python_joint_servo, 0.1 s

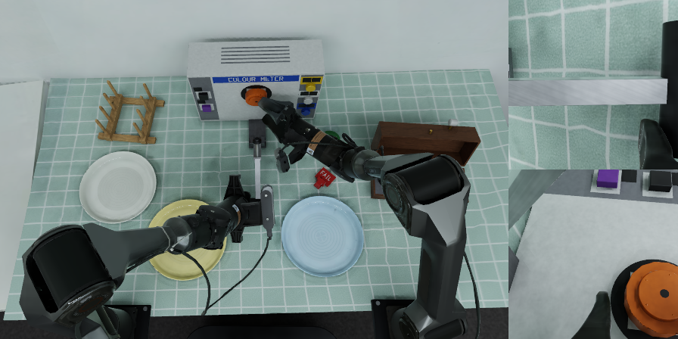R joints 20 124 -58 -35 -61 -82, 449 -17 119, 63 77 -9, 1 12 99, 65. L joints -54 102 -44 65 17 -23, 263 32 33, 48 -23 -85, -87 -1 -49, 18. Camera 3 -5 858, 38 2 -92, 0 -100 -2
right.servo_j([0.349, 2.159, -1.011, -0.608, -1.063, -1.439])
right.gripper.move(0.065)
left.servo_j([-0.934, 1.774, -0.773, 1.127, 0.296, -0.399])
left.gripper.move(0.018)

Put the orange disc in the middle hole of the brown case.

right.servo_j([0.351, 2.160, -1.017, -0.605, -1.058, -1.434])
right.gripper.move(0.066)
left.servo_j([-0.932, 1.777, -0.772, 1.106, 0.285, -0.384])
left.gripper.move(0.000)
